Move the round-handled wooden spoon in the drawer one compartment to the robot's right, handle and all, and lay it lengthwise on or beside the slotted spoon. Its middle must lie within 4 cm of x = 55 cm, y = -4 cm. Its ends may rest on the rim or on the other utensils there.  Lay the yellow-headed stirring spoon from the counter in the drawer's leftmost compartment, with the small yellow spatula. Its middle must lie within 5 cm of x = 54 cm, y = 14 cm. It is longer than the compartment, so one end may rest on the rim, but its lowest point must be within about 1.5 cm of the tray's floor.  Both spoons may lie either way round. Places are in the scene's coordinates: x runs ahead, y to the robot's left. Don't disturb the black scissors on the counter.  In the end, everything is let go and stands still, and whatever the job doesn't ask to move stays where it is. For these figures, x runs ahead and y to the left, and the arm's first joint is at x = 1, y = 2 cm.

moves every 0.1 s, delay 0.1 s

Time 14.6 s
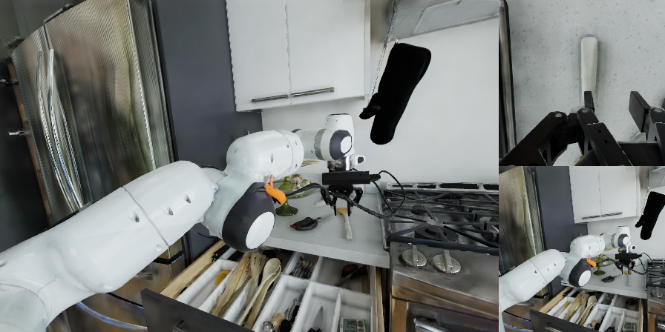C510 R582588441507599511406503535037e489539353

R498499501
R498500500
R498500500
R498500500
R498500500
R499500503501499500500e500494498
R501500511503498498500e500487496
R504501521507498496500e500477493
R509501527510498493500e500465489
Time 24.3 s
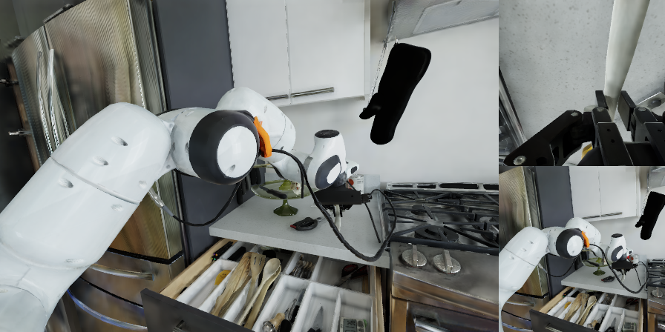C510 R577591445523589539409506540015e481504339

R409505425497503503490
R410504427498503502490
R412501432498503501490
R413499435498503500490
R413499441498503499490
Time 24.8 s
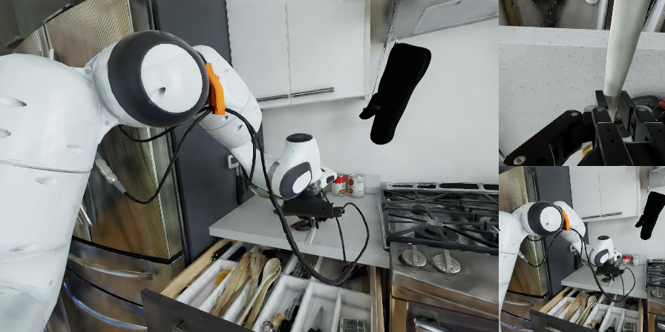C510 R551593430519590538410501543015e467486329

R414500445499503499490
R414501450499502499490
R416502454499502498490
R418502460498501497490
R419503465498501496490
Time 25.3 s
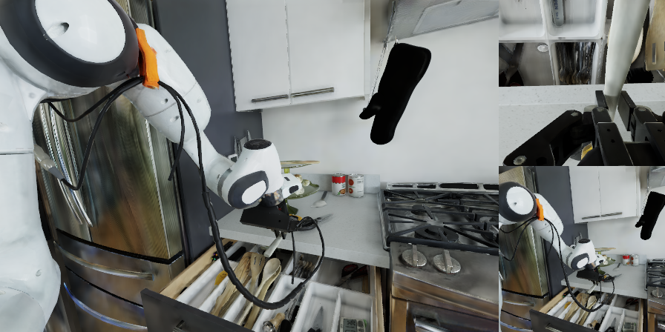C510 R521595420517591539411496546015e448475321

R419504472498501496490
R420504477499502496490
R422505483499502496490
R425506487499502496490
R428507492499502496490
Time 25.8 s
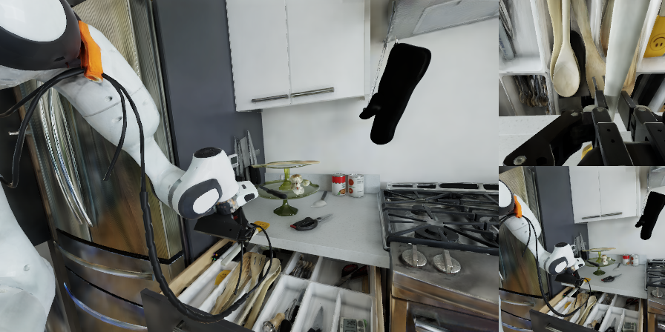C510 R489597419516591538411496546015e432472317

R431508496499502495490
R435511500499502495490
R440515501499502495490
R457528499500502494490
R471541498501502494490
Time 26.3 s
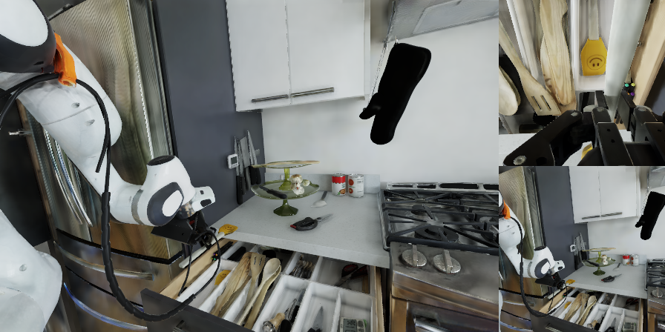C510 R456601426515591538411496546015e423472318

R491555494501502494490e485518552
R500568493501502494490e486526567
R505578496502502494490e485536581
R507589498502501494490e482547594
R511596502503501493490e478558603
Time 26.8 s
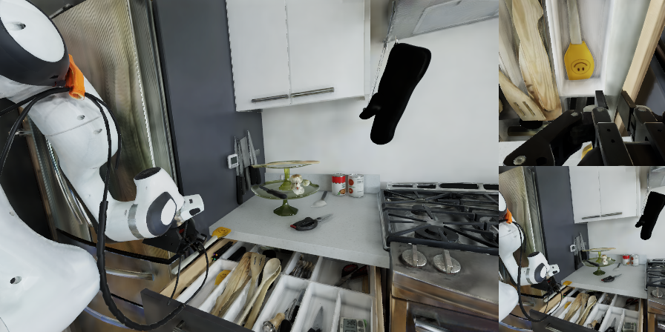C510 R453607429518589542412496547015e420475326

R513603505503501494490e476569610
R513603502502502495490e478570605
R511599497499502497490e482569594
R510586492497501498490
R509564491497500498490
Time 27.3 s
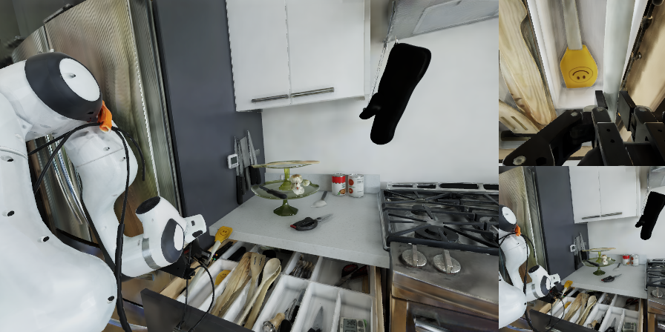C510 R455628434524584548412498548016e415487347

R507541492497500498490
R500500500500500500490
R500500500
R501500498
R502504492
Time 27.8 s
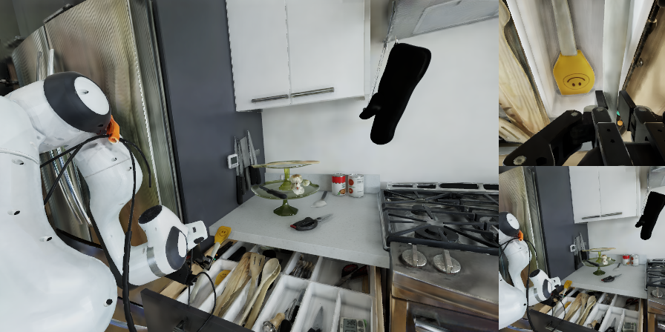C510 R455628438523583551412496547015e414491353

R502508487
R503509486
R503509485
R502509486
R502507488
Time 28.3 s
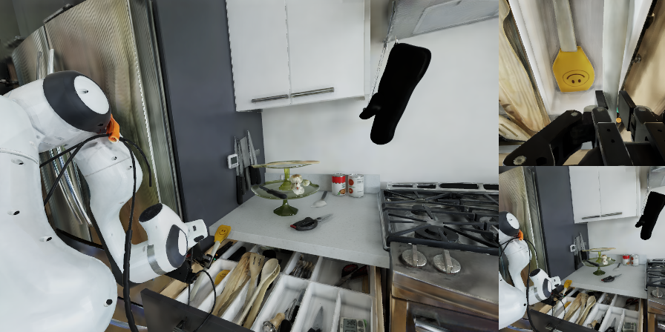C510 R455628438524583550412496547015e414491352

R501505491
R501503495
R501501498
hold
hold
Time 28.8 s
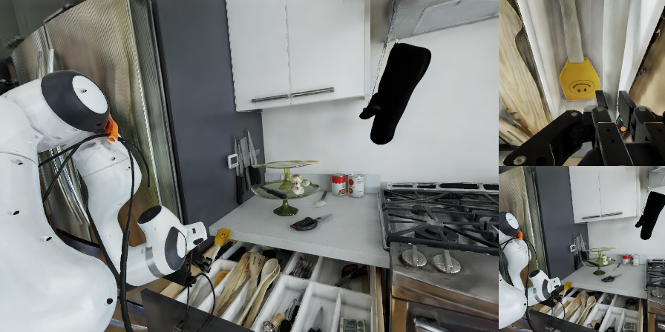C510 R455629435524584549412497548015e414491352

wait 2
R499500493
R497499486499499501490
R497502481495499503490
R496503479492499504490
R497507481487498507490
R498510484484498509490
R500505491488498508490
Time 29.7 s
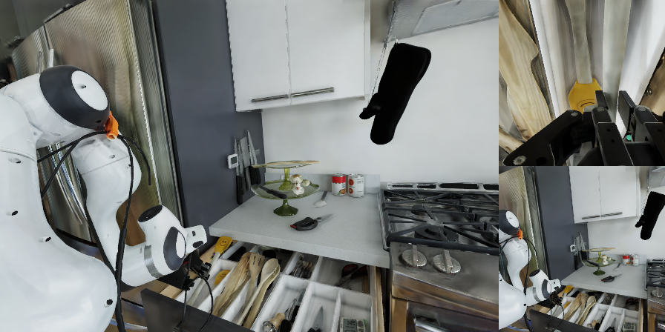C510 R454633429522589540412500548015e416489350

R503503500489499507490
R502504505490499506490
R500506508490499506490
R501502509494499504490
R502502509495498504490
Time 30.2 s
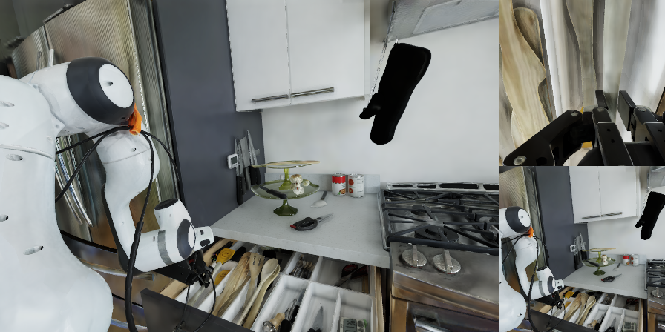C510 R454637426514596525413500549015e429486348

R501504507494497504490
R499505507494497504490
R497507508494496505490e488508509
R497509510494496504490
R500508510496496502490
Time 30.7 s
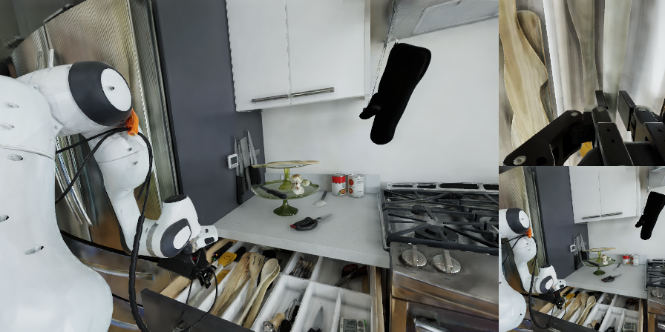C510 R454638426509598517413499549015e427486349

R504507510498497500490
R506505508
R505504507
R505504506
R505504506
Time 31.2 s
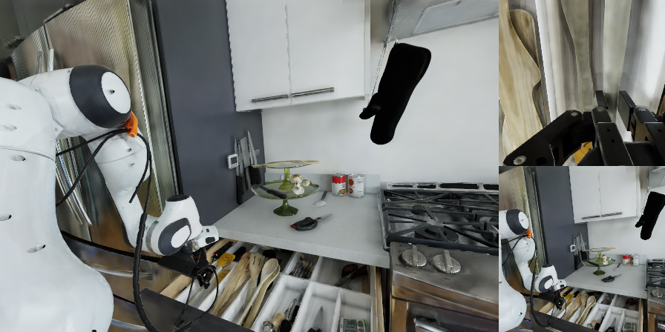C510 R454639427508598516412499548015e426488350

R504504506
R503503504
R502502503
hold
hold
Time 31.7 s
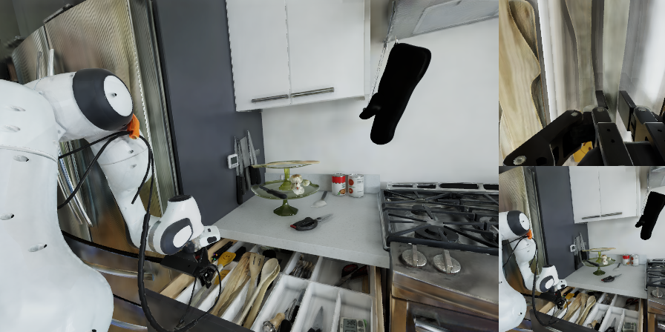C510 R455640428508598516412500547015e426489352

hold
hold
R501500500500500500514
R501500500500500500512
R501500500500500500512
R500500500500500500506
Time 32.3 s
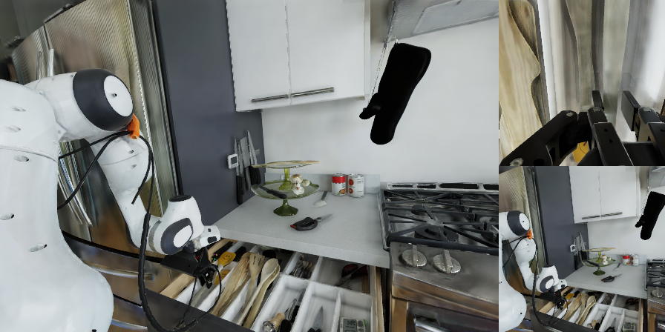C510 R455640429508598516412500547025e426489352

hold
R500498499
R499498499
R499498499
R499498499
R499498499
R499498499
R499488498
R499478497
R498460495
R496445492
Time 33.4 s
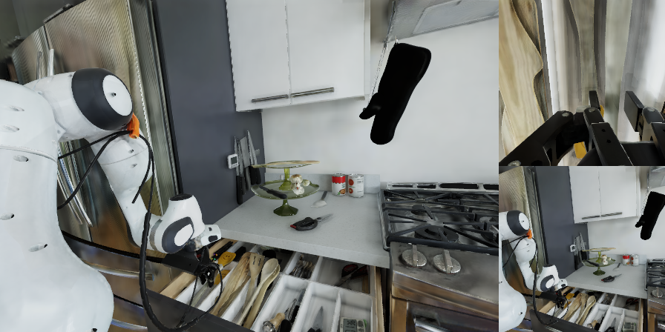C510 R456638429509598516412500547028e425487350

R494435487499499502500e496464442
R493431481498499503500e506463434
R491439479497499504540
R490449479497500504540
R491469482498501503540
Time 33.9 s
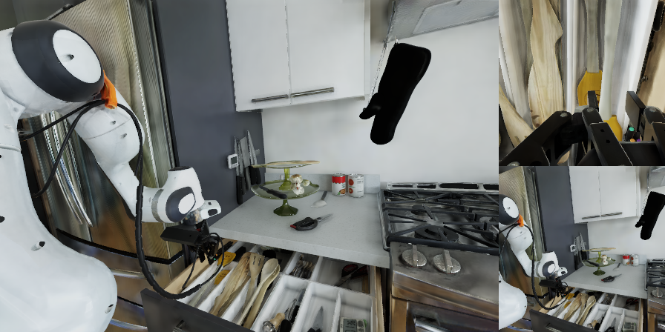C510 R458615429508599515410501544034e425478335

R492485485499501502537
R492496488499501501528
R492502491499501500519
R493503493499501500511
R494503494
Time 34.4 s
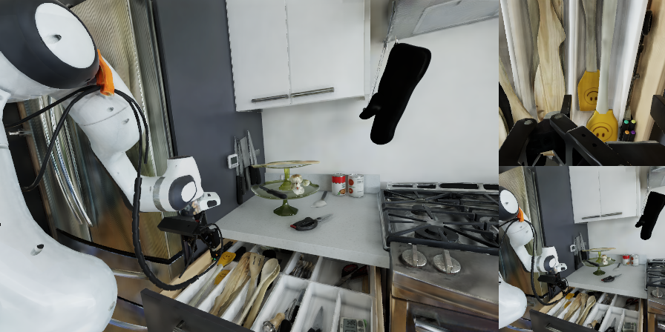C510 R457609426506599514410499544076e430474326

R496501495
R498500497
R499499499
hold
hold
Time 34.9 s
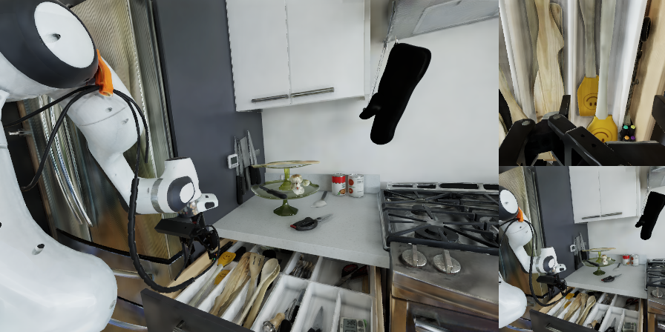C510 R456610425506599513411499545076e430474326

hold
hold
hold
hold
hold
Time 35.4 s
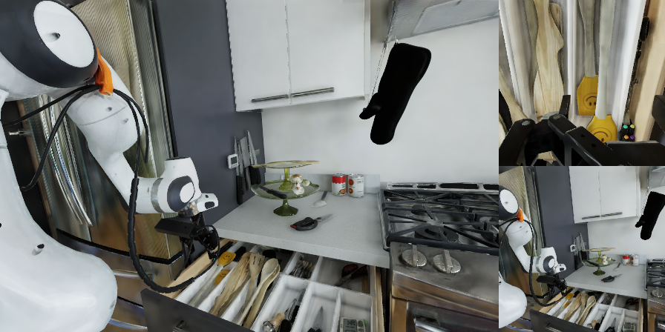C510 R456610425506599514411499545076e430474325

hold
hold
hold
hold
hold
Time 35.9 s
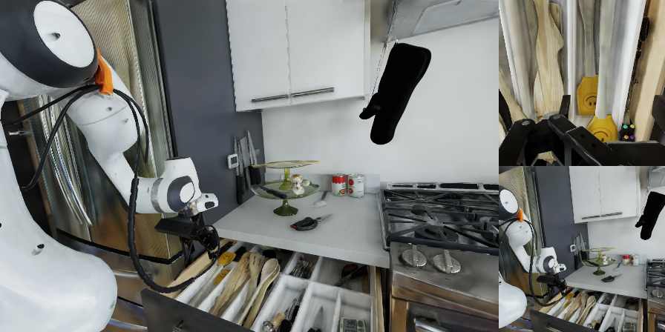C510 R456610425506599514411499545076e430474325

hold
hold
hold
hold
hold
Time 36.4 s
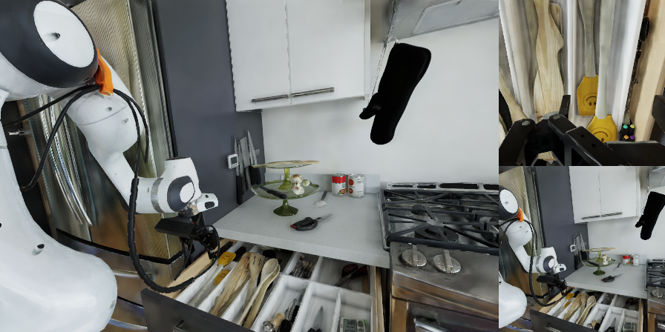C510 R456610425506599514411499545076e430474325

done
